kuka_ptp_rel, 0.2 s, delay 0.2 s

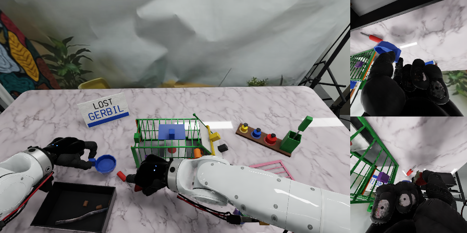R joints -45 -61 5 -84 -55 -9 -2, 382 95 68, -25 39 -89, -65 -74 -15, 23, tips 0 -131 195, -5 -170 193, 4 -124 127, 12 -119 122, 28 -129 114. L joints 90 -32 -64 -99 38 6 -10, 448 259 95, 1 -57 -82, 97 21 -14, 9, tips -18 145 181, -22 165 179, -11 135 117, 3 131 110, 8 131 91. Camera 160 -9 615, 69 1 -73, 2 -100 1

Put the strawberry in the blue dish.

R: PTP_REL {A1 -3.14, A2 -6.98, A3 2.46, A4 2.56, A5 0.41, A6 11.02, A7 2.67}
R: GRIP(23.9)
L: PTP_REL {A1 4.63, A2 -2.49, A3 -2.70, A4 -0.77, A5 -2.39, A6 2.91, A7 4.74}
L: GRIP(0.0)
